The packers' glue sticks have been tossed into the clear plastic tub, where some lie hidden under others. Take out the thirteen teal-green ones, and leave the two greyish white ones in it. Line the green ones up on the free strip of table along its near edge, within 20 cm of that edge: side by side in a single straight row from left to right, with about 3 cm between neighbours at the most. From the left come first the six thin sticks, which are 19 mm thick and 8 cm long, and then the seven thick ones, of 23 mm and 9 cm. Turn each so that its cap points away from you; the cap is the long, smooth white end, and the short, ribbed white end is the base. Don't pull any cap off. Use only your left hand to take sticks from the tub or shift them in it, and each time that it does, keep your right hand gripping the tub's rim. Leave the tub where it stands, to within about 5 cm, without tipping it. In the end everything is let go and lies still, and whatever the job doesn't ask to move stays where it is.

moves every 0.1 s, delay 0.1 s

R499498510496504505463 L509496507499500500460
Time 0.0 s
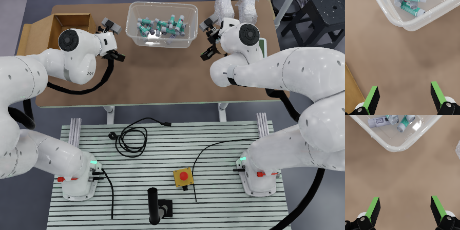C570 R545728409480586547575482564088e596616292 L436732406517587546588508453088e395619286

R498497521492507511463 L518491513498500501460
R495495543484512520465 L536484528495500501460
R493495557478517526475 L546481537493500502470
R491495568473519529485 L554483544492500502480
R491496570471520529495 L556486545491500502490
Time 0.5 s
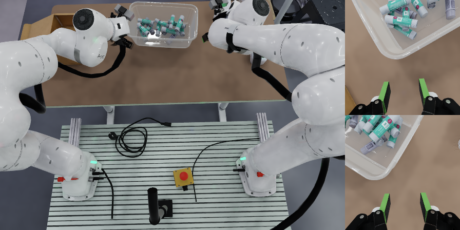C570 R543726430459587527588529539050e593620310 L454725420516591539587506452044e401621298

R493501564471518524500 L556490545491500502500
R493501560472516521500 L556491545492500502500
R493500543480511514500 L554494543493500502500
R496499530487507510500 L550497540493500502500
R497498510494503504500 L535497530494500502500
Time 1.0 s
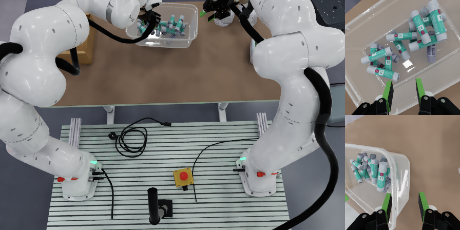C570 R540727455437577506577563496051e584633338 L481722442514596526587501451044e412629322

R498497503 L524497521496500501500
L509497508
L503498502
hold
hold
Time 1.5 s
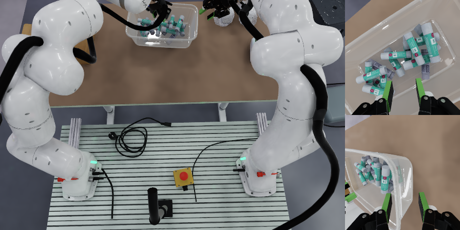C570 R540727456436576504576564495051e584635340 L488722447513597522587500451044e417637332

hold
hold
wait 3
R501491499 L495501503500508503500
R502481497 L491501506500516505500
R493488497 L483502511499530509500
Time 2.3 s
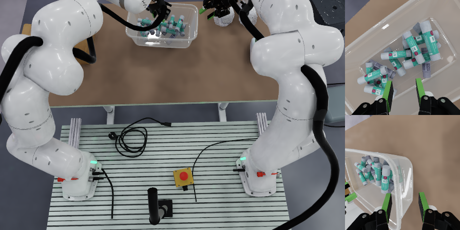C570 R540723456436577505576564495051e584635340 L486722447512597521581503441044e417638333

R484504497 L479502516498540511500
R479522500 L476503517497545511500
R480523503 L476502519497547510500
R488515504500500500485 L477502516496546509500
R492510503500500501485 L478501516496544509500
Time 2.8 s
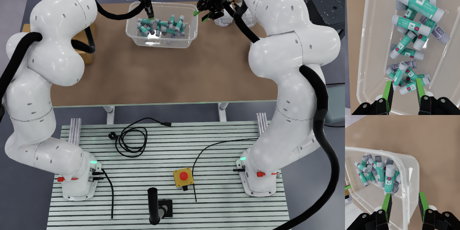C570 R532729454436577504577564495048e582635340 L473723455505599510511509401044e414644341

R495505503500500501460 L484501513496532506500
R497502502501500500462 L490501509497521503500
R499501502501500500465 L496500504499510501500
R498501501500500500473
R499501500500500500483
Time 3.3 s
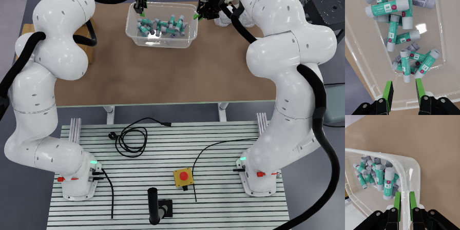C570 R531731455436577504577564495015e581636341 L468723459502600505476505403044e414650347

R499500501500500500486
R499500501500500500486
R499500501500500500486
hold
L501509500498500501487
L502518499497500501487
L503528500496500501490
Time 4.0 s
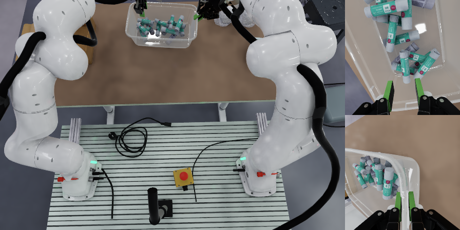C570 R531731455436577504577564495015e581636341 L468727458501600503476503403031e414651348

L502531501497500502500
L501526501
L501522501
L501514501
L499511501
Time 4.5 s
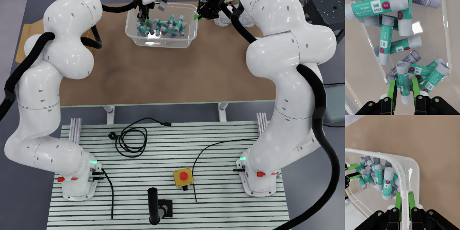C570 R531731455436577504577564495015e581636341 L468740458499600500476500403031e415656351

L500505501500500500469
L500502500500500500469
L500500500500500500473
L500500500500500500482
L500500500500500500482
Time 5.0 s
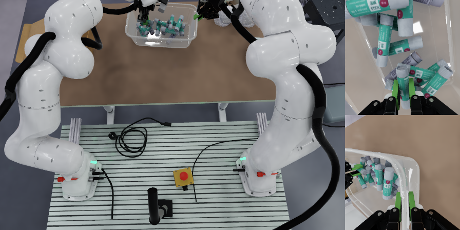C570 R531731455436577504577564495015e581636341 L469741458500600500476500403018e415655350

L500500500500500500482
L500489500501500499490
L500477500
L499458488503505499490
L500449476503511499490
L500460451503520499490
L498478437501527500490
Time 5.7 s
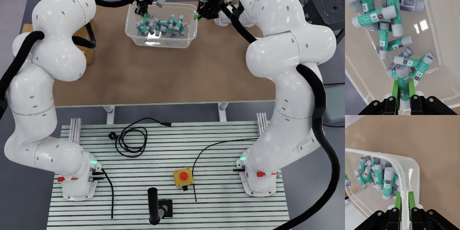C570 R531731455436577504577564495015e581636341 L469721450501600505461505408018e412643340

L498500428500529501490
L499505430500530501490
L500509431499530501490
L499513431499529501490
L499516433499529500490
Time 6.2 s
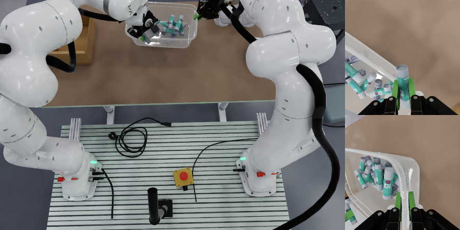C570 R531731455436577504577564495015e581636341 L470724413500600503418502443018e407625314

L499518433499529500490
L499523435499528500490
L500527438499527500490
L501533451499521500490
L500536463499516500490
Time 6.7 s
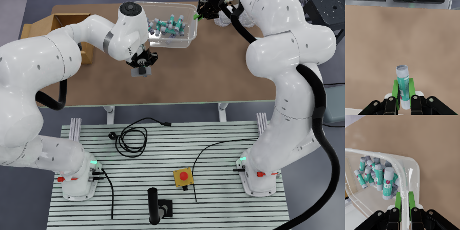C570 R531731455436577504577564495015e581636341 L470737381500600500401500488018e406620296

L501536482500509500490
L502534493500504499490
L502524501
L501517501
L500506502
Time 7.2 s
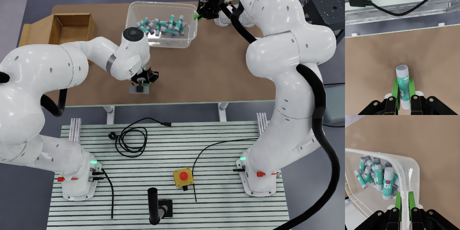C570 R531731455436577504577564495015e581636341 L471752376500600500400500497018e407620298

L500501501
L501499501
hold
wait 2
L501499501500500500514
L500499500500500500509
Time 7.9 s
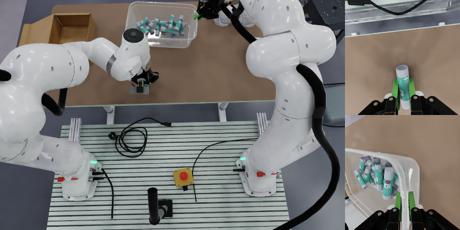C570 R531731455436577504577564495015e581636341 L471752376500600500400500497018e407620298

L500489500500500500509
L500479500
L499461509499497500500
L499452518499495500500
L497455539499490500517
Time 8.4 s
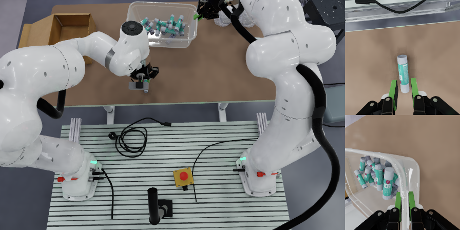C570 R531731455436577504577564495015e581636341 L470738380500600501400500493027e406620297

L497465551499486500517
L496479562499485501514
L497483564499485501500
L498485563499484500500
L497486564499483500500
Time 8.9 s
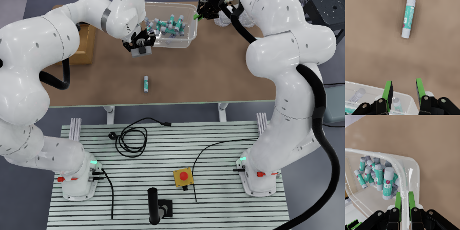C570 R531731455436577504577564495015e581636341 L467725410500600500406501465044e406624312

L496490565499483500500
L497492565500484501500
L498494561500485501500
L499496557499485501500
L500503540499490500500
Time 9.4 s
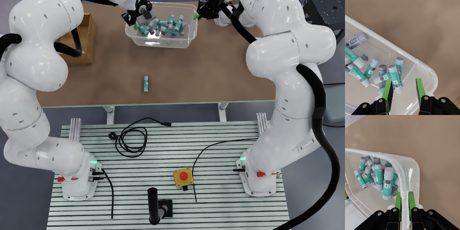C570 R531731455436577504577564495015e581636341 L464722442500600500421500439044e408635333

L499509525499495500500
L501506506
L501500502
hold
hold
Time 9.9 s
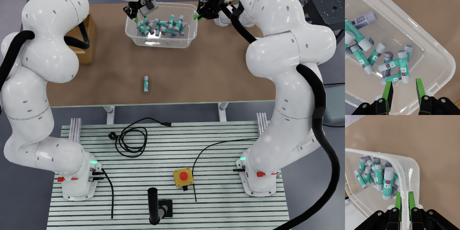C570 R531731455436577504577564495015e581636341 L464724448500600500424500435044e410642341

hold
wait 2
L501509499500500500487
L502518499500500500487
L503529499501499500490
L503532500
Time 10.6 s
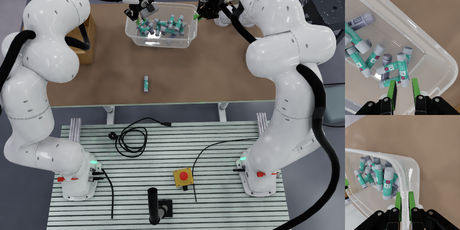C570 R531731455436577504577564495015e581636341 L465730447500600499424499435031e410643342

L502527500
L501522501
L500515501
L500512500
L500505501500500500469
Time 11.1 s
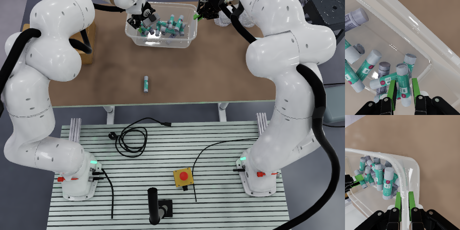C570 R531731455436577504577564495015e581636341 L465741447500600500424500435031e411645343

L500502501500500500469
L500500501500500500472
L500500500500500500482
L500500500500500500482
L500500500500500500482
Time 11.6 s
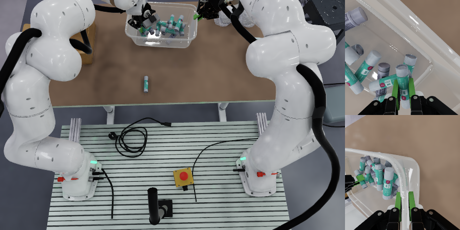C570 R531731455436577504577564495015e581636341 L465741447500600500424500435018e411645343

L500488500
L500476500
L500455487500504500490
L499446474500507500490
L497460450500512499490
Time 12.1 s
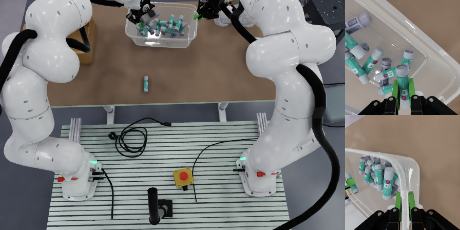C570 R531731455436577504577564495015e581636341 L465726443499600500421500438018e410639336

L494480434499517499490
L494504425500519499490
L495510428501518499490
L495516429501518499490
L494520430500518499490
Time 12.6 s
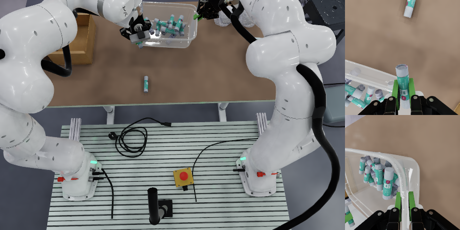C570 R531731455436577504577564495015e581636341 L464724408499600500405499468018e405623309

L494525433500517499490
L496529434501517499490
L497536448501514499490
L497541459501510499490
L498540480500506499490
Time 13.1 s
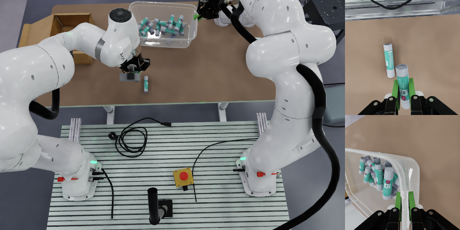C570 R531731455436577504577564495015e581636341 L462740378500600500400500495018e404619290

L500537492
L501526500
L501519502
L500507501
L500502500
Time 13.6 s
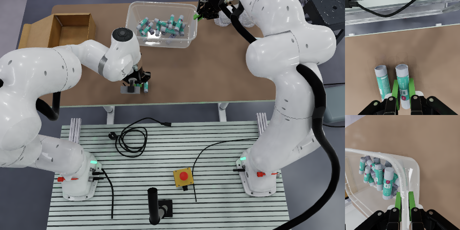C570 R531731455436577504577564495015e581636341 L462752376500600499400500497018e405620294

hold
hold
L500500500501500500514
L499499500500500501509
L499487500500500501509
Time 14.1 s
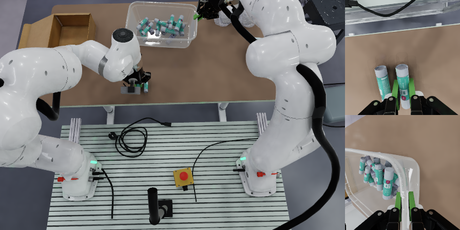C570 R531731455436577504577564495015e581636341 L462752375500600500400500497026e405620294

L500474501
L505457516501495499517
L510450530501489498517
L516458552501483498514
L520470562501480498500
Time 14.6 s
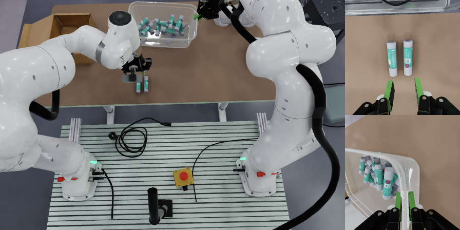C570 R531731455436577504577564495015e581636341 L465731387502600503402503482044e404620294

L523483570502479498500
L523485570502478497500
L523485570502478497500
L523488570502478497500
L523492571502477497500
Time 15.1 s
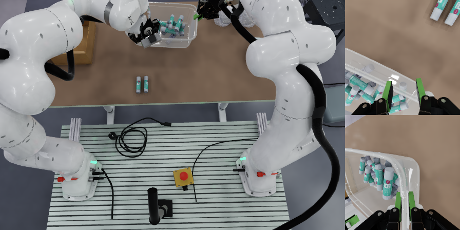C570 R531731455436577504577564495015e581636341 L476724424506599509418510444044e409628319

L524493571501477496500
L522494569501478496500
L521497567500479497500
L516505547499486498500
L511510529498492500500
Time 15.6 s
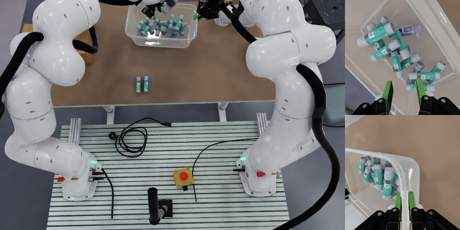C570 R531731455436577504577564495015e581636341 L486723457509599514445516418044e416645342

L503507511499496500500
L501500504
L500498499
hold
L500502499
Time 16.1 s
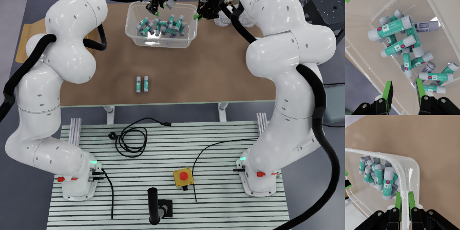C570 R531731455436577504577564495015e581636341 L486724460508599513447516416044e419652347

L500502499
hold
hold
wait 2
L502511500500500503484
L503522501500499505484
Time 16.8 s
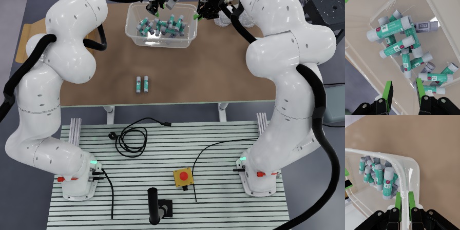C570 R531731455436577504577564495015e581636341 L486725459507599513447515416041e421654347

L505536502500497507487
L506540504501497507500
L503534505501498504500
L502528504
L498517504
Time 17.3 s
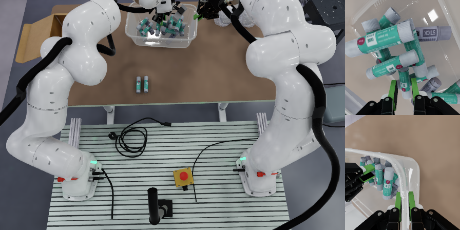C570 R531731455436577504577564495015e581636341 L489743460498599513449511414028e425660350

L499513503
L501507501500501501472
L500503500500501501472
L499501500500500501475
L499501500500500500482
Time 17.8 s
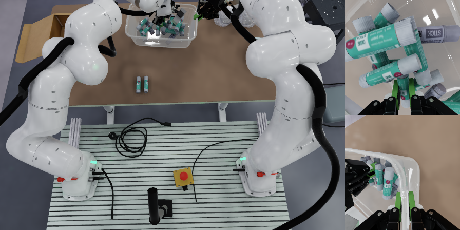C570 R531731455436577504577564495015e581636341 L488746460498599513449510415019e425661350

L499501500500500500482
L499501500500500500482
L499490499
L499479498501500500490
L496458489502502499490
L494447480502504499490
L485451462502511500490
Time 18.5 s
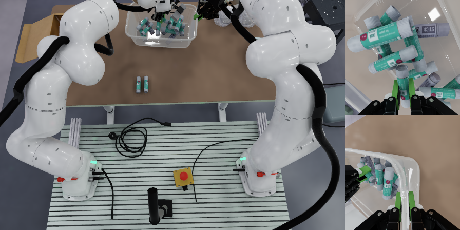C570 R531731455436577504577564495015e581636341 L487732457499599516447513416019e422652344

L478463450501516501490
L473484439500519502490
L472492438499520502490
L473502437498521503490
L473506437498521503490
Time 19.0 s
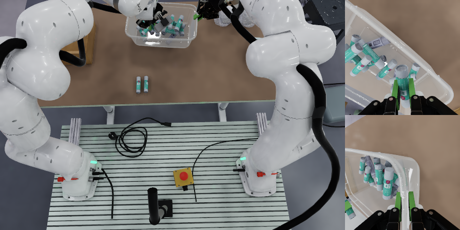C570 R531731455436577504577564495015e581636341 L475721428500599515421510439019e410629320

L472510438498521503490
L473512439498521502490
L473515440498521502490
L474518440498521502490
L475523442498520502490
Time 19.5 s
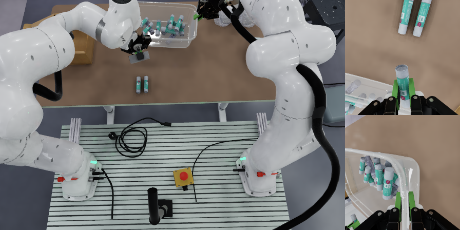C570 R531731455436577504577564495015e581636341 L462728396500599511404502473018e403620295

L477527445499519502490
L482532458499515501490
L486535467499511500490
L494534485499506500490
L498532494
